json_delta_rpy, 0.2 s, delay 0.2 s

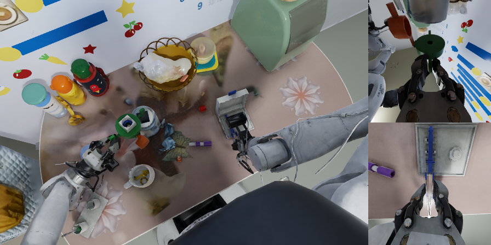R 230 -287 35, 38 -7 -92, -20 -98 -1, 18. L 453 98 186, 24 -97 7, 97 24 0, 8. Camera 213 -20 914, 22 -14 -97, -54 -84 0

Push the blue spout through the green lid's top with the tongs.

{"right": {"position": {"x": 3.5, "y": -1.2, "z": -0.9}, "rotation": {"roll": 0.1, "pitch": 0.0, "yaw": -0.1}, "grip": 0.14}, "left": {"grip": 0.00}}
